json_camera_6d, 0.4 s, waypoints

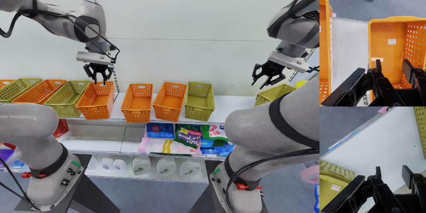R 510 -112 689, -20 69 70, -82 -50 26, 39. L -321 -130 715, -19 77 61, -97 -7 -21, 40. Camera 622, 0 -74 -68
{"right": {"position": [0.510, -0.112, 0.689], "rotation": [-0.532, 0.524, -0.665, -0.824, -0.502, 0.264], "gripper": 0.039}, "left": {"position": [-0.321, -0.130, 0.715], "rotation": [0.120, 0.633, -0.765, -0.974, -0.073, -0.213], "gripper": 0.040}}

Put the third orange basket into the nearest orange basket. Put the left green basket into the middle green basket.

{"right": {"position": [0.345, -0.110, 0.695], "rotation": [-0.279, 0.607, -0.744, -0.941, -0.327, 0.087], "gripper": 0.039}, "left": {"position": [-0.322, -0.130, 0.717], "rotation": [0.121, 0.629, -0.768, -0.973, -0.077, -0.217], "gripper": 0.040}}
